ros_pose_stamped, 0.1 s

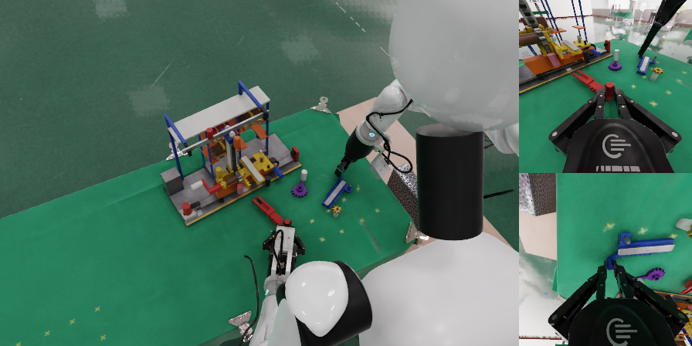R 507 -224 28, 21 9 -97, -40 92 0, 15. L 403 18 37, 78 -51 -37, -55 -84 0, 16. Camera -133 351 1196, 52 -24 -82, -42 -91 0
right_pose: {position: {x: 0.5072, y: -0.2237, z: 0.0280}, orientation: {x: -0.201, y: 0.973, z: 0.024, w: 0.115}}
right_gripper: {position: 0.0152}
left_pose: {position: {x: 0.4031, y: 0.0185, z: 0.0373}, orientation: {x: 0.793, y: -0.238, z: 0.537, w: 0.160}}
left_gripper: {position: 0.0159}

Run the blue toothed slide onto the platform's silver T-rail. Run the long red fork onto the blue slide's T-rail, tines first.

right_pose: {position: {x: 0.5083, y: -0.2251, z: 0.0561}, orientation: {x: -0.200, y: 0.973, z: 0.024, w: 0.115}}
right_gripper: {position: 0.0000}
left_pose: {position: {x: 0.4021, y: 0.0188, z: 0.0657}, orientation: {x: 0.793, y: -0.239, z: 0.537, w: 0.160}}
left_gripper: {position: 0.0000}
